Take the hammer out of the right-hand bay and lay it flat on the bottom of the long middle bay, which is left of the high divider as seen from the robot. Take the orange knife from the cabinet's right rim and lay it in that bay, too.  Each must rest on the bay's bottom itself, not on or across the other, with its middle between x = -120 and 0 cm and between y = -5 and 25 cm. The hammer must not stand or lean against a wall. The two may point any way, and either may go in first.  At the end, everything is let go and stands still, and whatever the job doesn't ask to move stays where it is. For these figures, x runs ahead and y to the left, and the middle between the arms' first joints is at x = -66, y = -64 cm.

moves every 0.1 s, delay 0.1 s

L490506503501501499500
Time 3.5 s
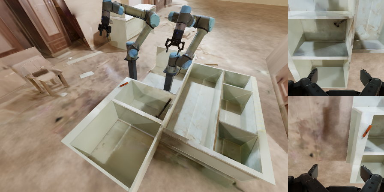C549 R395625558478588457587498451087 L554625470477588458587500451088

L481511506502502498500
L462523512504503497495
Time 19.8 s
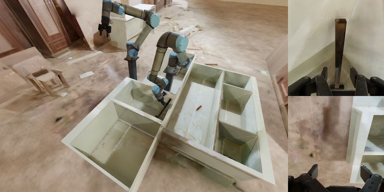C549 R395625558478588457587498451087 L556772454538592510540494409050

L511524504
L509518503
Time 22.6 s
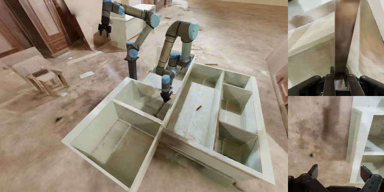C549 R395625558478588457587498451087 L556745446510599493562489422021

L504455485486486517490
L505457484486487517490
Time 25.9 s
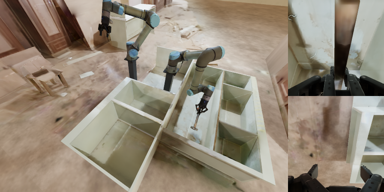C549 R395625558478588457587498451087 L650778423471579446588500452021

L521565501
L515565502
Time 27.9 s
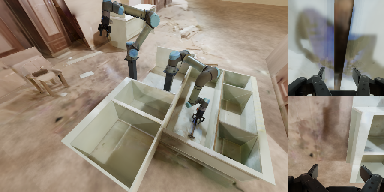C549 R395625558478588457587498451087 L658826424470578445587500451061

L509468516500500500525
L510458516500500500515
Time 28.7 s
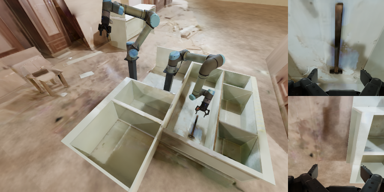C549 R395625558478588457587498451087 L661795430470578446588500452088

L501482500
L500491500
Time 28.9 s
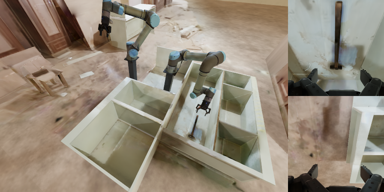C549 R395625558478588457587498451087 L661789431470578446588500452088

hold
hold
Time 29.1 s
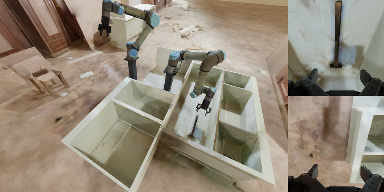C549 R395625558478588457587498451087 L662788431470578446588500452088

hold
hold
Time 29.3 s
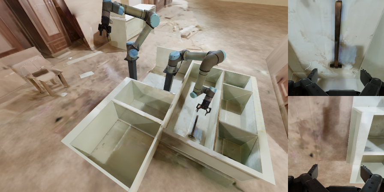C549 R395625558478588457587498451087 L662788431470578446588500452088

hold
hold
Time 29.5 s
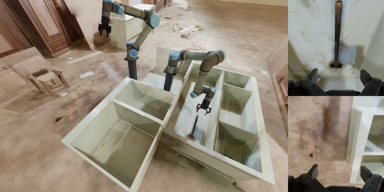C549 R395625558478588457587498451087 L662788431470578446587500452088

hold
hold
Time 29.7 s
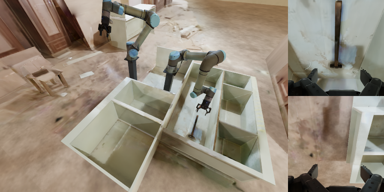C549 R395625558478588457587498451087 L661788431470578446587500452088

hold
hold
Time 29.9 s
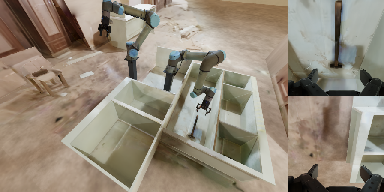C549 R395625558478588457587498451087 L661788431470578446587500452088

hold
hold
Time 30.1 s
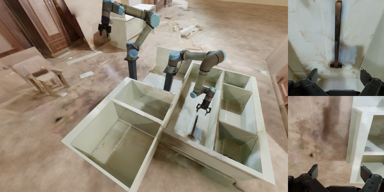C549 R395625558478588457587498451087 L661788431470578446587500452088

done
